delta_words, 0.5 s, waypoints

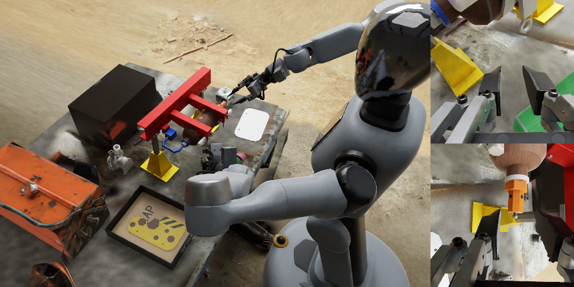R 75 958 1076, -79 61 -7, -59 -71 39, 37. L -30 1037 836, -35 56 75, 94 22 27, 25. Camera 1189, 1 75 66, 100 -1 0

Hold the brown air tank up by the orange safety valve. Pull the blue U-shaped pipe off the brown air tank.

R tipaway 0 open 1 L left 66 up 67 near 20 tipnear 21 cw 30 tipright 5 close 2
